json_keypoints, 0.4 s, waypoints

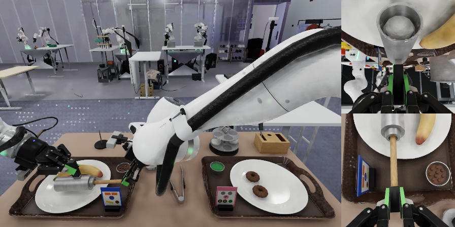R 376 151 69, 0 54 -84, 100 0 0, 19. L 375 330 120, 1 -82 -57, 100 1 0, 19. Camera -102 -24 555, 90 3 -43, 3 -100 -2
{"right": {"points": [376.1, 85.4, 169.5, 356.6, 150.6, 68.7, 395.9, 150.6, 68.8]}, "left": {"points": [374.4, 428.2, 188.0, 394.9, 329.8, 119.6, 355.6, 329.4, 119.6]}}

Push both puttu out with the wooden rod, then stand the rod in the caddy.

{"right": {"points": [376.1, 103.6, 168.0, 366.2, 168.8, 67.3, 386.2, 168.8, 67.3]}, "left": {"points": [374.1, 414.4, 189.1, 385.2, 316.0, 120.6, 365.1, 315.8, 120.6]}}
